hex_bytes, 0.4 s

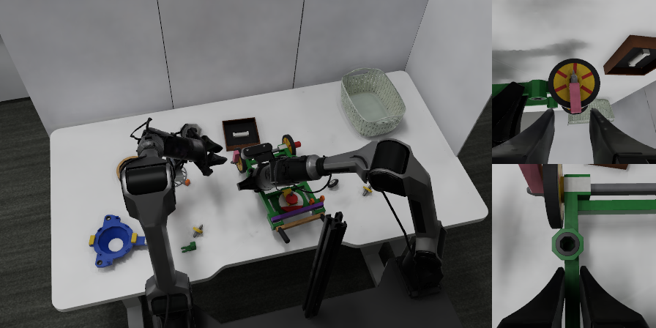R 30 1152 768, -25 86 45, 93 7 37, 12. L -70 1096 816, 70 64 31, -34 -7 94, 30. Camera 1231, 0 81 58, 100 0 0

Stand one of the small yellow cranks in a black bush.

87976593A7747DA7A4FFF89E76269C7FF982A8CAF5
